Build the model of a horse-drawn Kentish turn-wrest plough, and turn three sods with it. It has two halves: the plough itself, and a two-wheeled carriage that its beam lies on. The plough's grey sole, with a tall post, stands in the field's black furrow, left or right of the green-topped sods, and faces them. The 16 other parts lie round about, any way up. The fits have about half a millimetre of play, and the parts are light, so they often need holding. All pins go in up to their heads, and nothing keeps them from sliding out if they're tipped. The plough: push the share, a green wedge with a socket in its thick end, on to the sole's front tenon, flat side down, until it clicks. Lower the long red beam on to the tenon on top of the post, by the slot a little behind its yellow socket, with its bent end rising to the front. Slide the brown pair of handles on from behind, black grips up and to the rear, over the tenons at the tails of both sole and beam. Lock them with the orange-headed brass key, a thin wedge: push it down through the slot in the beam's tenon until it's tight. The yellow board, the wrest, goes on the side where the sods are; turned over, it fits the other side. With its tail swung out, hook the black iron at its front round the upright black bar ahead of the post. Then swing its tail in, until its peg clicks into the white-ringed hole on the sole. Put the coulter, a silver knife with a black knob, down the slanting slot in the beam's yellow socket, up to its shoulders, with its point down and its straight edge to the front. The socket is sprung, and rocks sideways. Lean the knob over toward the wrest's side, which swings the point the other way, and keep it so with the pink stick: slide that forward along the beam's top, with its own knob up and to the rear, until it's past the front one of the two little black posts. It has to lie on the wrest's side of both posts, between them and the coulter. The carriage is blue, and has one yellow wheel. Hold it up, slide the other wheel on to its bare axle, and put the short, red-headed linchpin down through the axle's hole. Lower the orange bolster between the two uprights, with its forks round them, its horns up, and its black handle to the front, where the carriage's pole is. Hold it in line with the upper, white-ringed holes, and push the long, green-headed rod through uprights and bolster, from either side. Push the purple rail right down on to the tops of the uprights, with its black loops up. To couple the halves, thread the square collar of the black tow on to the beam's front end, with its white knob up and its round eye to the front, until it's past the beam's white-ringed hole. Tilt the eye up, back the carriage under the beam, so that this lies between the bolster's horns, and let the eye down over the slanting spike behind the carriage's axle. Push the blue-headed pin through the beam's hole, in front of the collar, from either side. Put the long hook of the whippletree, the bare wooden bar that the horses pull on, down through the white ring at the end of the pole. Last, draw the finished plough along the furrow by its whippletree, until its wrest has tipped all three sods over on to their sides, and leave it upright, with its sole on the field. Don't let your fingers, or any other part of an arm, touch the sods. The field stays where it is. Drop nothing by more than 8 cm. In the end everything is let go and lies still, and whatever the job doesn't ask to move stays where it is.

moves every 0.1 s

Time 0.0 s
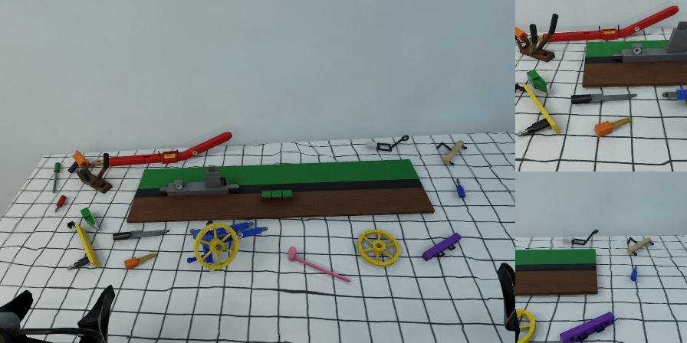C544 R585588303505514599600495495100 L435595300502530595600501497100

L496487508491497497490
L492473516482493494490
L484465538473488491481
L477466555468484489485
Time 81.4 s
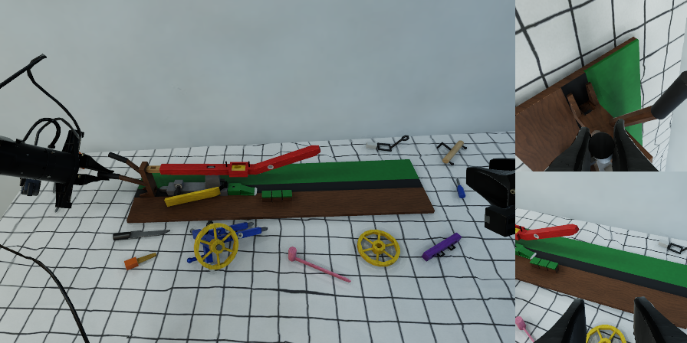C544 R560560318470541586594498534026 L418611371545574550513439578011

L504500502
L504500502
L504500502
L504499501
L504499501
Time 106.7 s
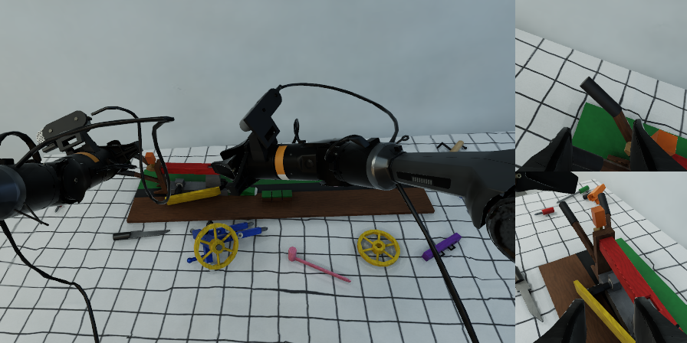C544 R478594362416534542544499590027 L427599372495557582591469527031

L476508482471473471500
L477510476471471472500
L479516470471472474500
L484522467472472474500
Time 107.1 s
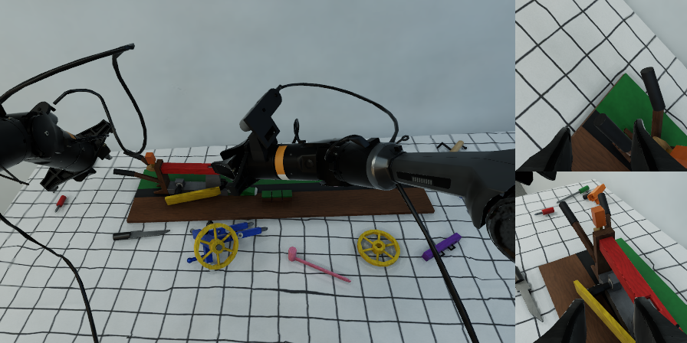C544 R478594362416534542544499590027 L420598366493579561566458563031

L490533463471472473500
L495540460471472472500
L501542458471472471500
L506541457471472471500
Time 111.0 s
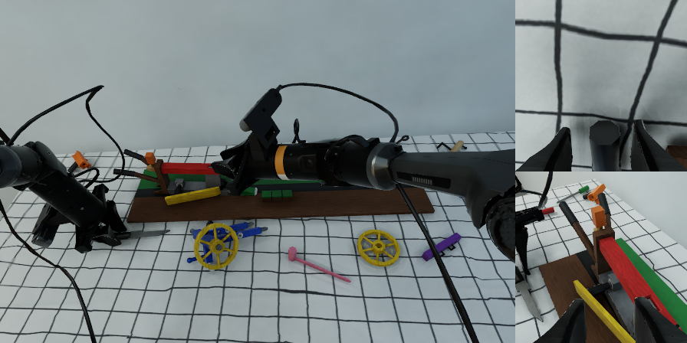C544 R478594362416534542544499590027 L424633347528596506490497599025

L500500500500500500476
L500500500500500500488
L500500500500500500493
L500500500500500500493
L500500500500500500493
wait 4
R502508485498501507500 L500488500
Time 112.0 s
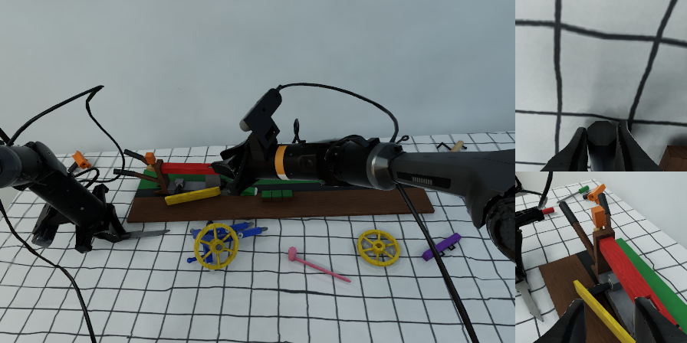C544 R478594361416534542544500590027 L424633347528596506490497599014

R504515471495501514500 L500476500
R526523471499513518500 L504465510506506503490
R546526480504525518500 L508456520512512507490
R557521492509530510500 L516448531520520511490
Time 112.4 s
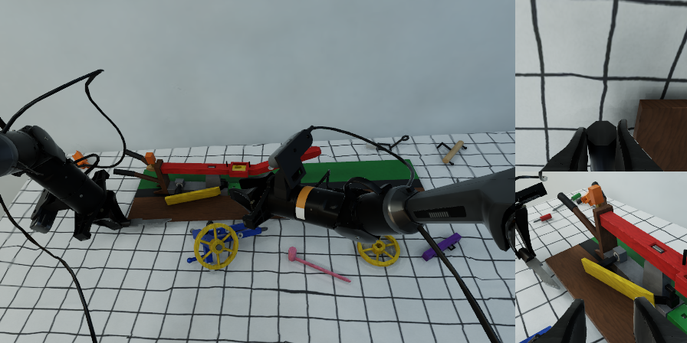C544 R489604353419522554557510581027 L427624351526596511498489599014

R559516502511530502500 L522443538525525514490
R548508505510523497500 L527436540529527516490
R536505503508517496500 L529432541531527516490
R519501500505509498500 L532430536532526516490
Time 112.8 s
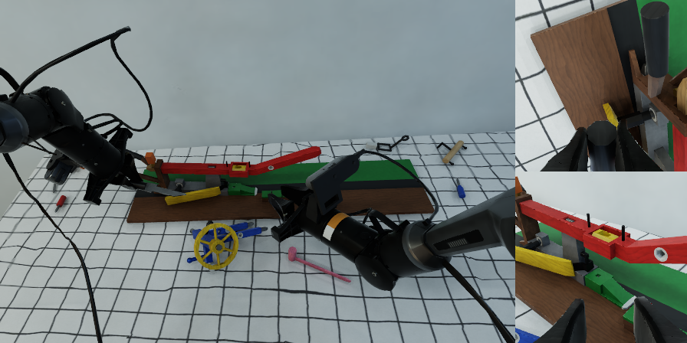C544 R505608354437519575577501564027 L437607363520593532530464588014

R508499499503504499500 L534429532532526515490
R500498498 L540433528533526514490
R498498497 L546436526534527513490
R498499497 L550444523536526512490
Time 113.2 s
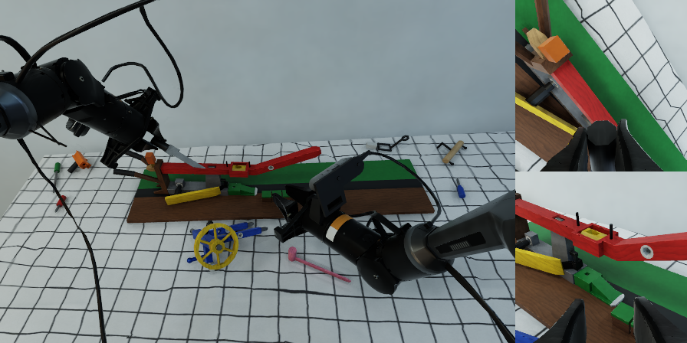C544 R506608354439518577578499562027 L450591370521583553556446563014

R498499497 L552450521537526512490
R499499498 L551459518537524512490
L551464515538522512490
L541468510538516517490
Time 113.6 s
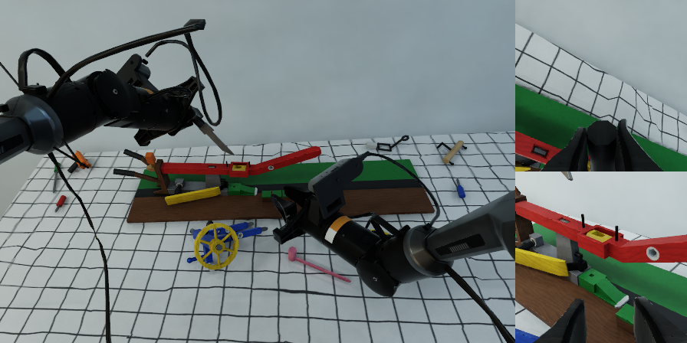C544 R506607353438517577578499563027 L470580377532559574578440514014

L530469505539510521490
L515479500535502522490
L503484499525499517490
L494494496522495520490
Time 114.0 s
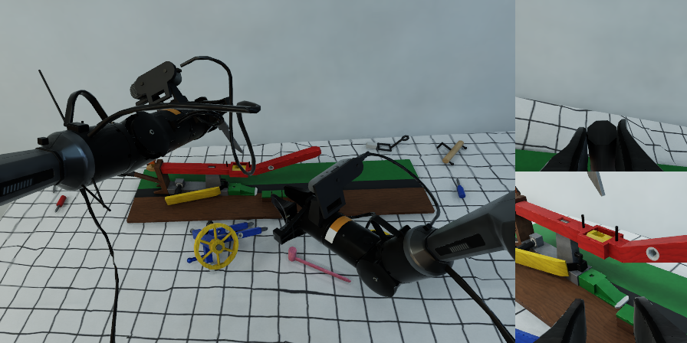C544 R506607353438517577578499563027 L477579377527539588590458491014

L493508498515494513490
L496519500510496508490
L501520502506498502490
L506519502504500500490
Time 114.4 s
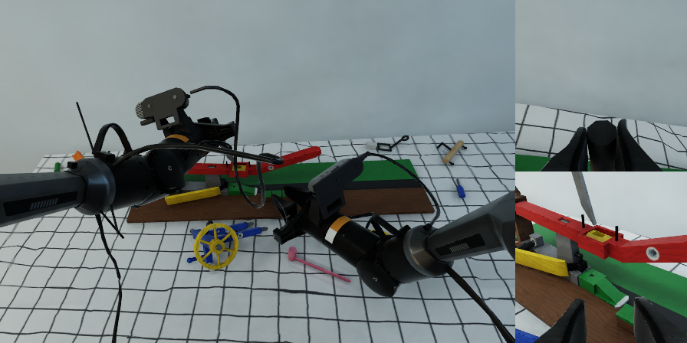C544 R506607353438517577578499563027 L475587376520534592594468492014

L505508502503501500490
L503498502503501499490
L502496502
L501495502
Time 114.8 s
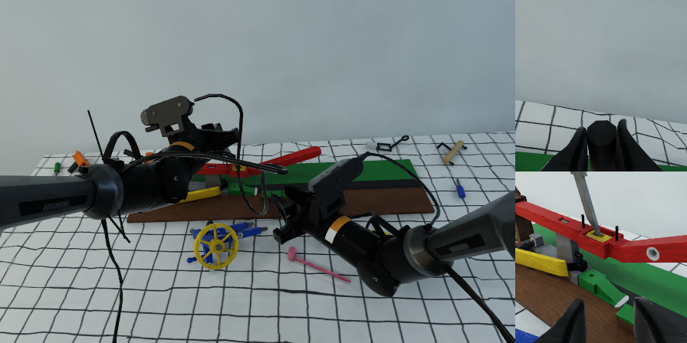C544 R506607353438517577578499563027 L476588376521533592594467491014

L500495502
L500496502
L500496502
L500496501
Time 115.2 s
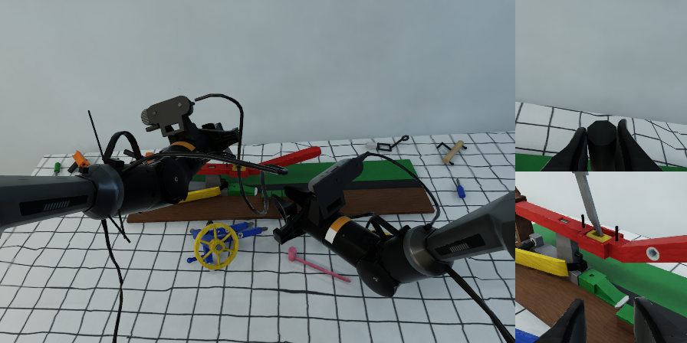C544 R506607353438517577578499563027 L477588376521532592594467490014

L499497501
L499498501
L499498501
hold
